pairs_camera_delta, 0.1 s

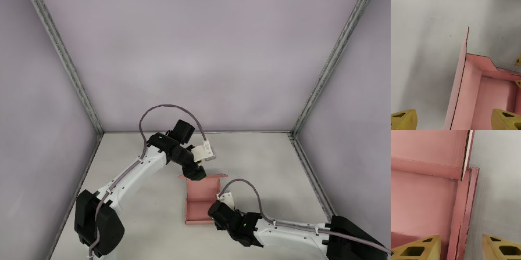R 109 334 794, -13 10 99, 98 -15 14, 29. L 22 145 752, 55 45 70, 25 71 -65, 53. Camera 861, 1 -70 -71

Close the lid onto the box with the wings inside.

R: position x=+1 y=-12 z=+0 rotation rx=+4.3 ry=+5.5 rz=+6.0 grip=+1 | L: position x=+6 y=+8 z=+16 rotation rx=-2.5 ry=+5.2 rz=+5.0 grip=+1
